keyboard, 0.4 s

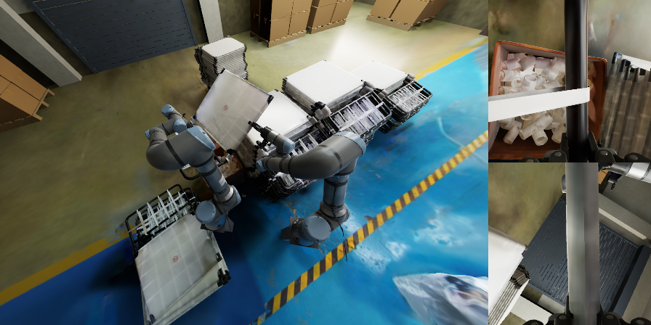R -1 657 690, -70 4 71, -40 -85 -35, 20. L -449 825 756, 20 96 17, 73 -26 63, 20. Camera 1592, -6 86 51, 100 7 0

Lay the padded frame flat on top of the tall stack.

R> d39 r20 w73 k10 e3 j12 x20 L> d25 r94 k4 q7 j3 x20
